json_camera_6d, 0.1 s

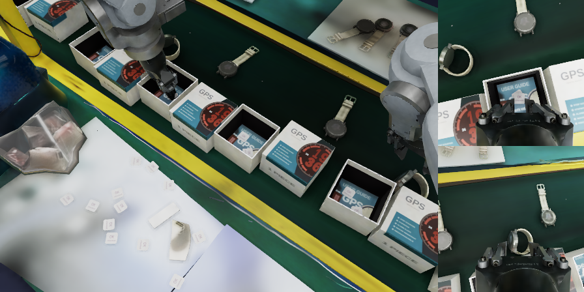R 344 30 639, 38 39 84, 62 56 -54, 41. L -109 -116 811, 12 37 92, 62 70 -36, 19. Camera 646, 0 -52 -86
{"right": {"position": [0.344, 0.030, 0.639], "rotation": [0.681, -0.732, 0.027, 0.625, 0.561, -0.544], "gripper": 0.041}, "left": {"position": [-0.109, -0.116, 0.811], "rotation": [0.777, -0.613, 0.142, 0.617, 0.700, -0.360], "gripper": 0.019}}

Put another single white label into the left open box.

{"right": {"position": [0.344, 0.030, 0.639], "rotation": [0.681, -0.732, 0.027, 0.625, 0.561, -0.544], "gripper": 0.040}, "left": {"position": [-0.109, -0.116, 0.811], "rotation": [0.777, -0.613, 0.142, 0.617, 0.700, -0.360], "gripper": 0.014}}
